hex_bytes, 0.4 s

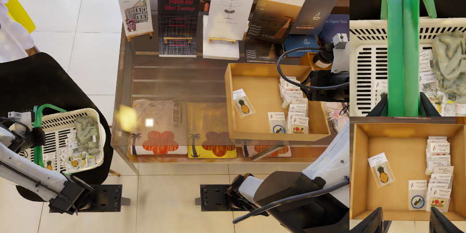R 366 480 276, 0 87 49, 100 0 0, 44. L -493 865 258, -11 87 48, 97 0 23, 26. Camera 752, 4 93 37, 100 -4 0

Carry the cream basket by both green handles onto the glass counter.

8008008008008008008AF88B8007277F17F87EFFFF
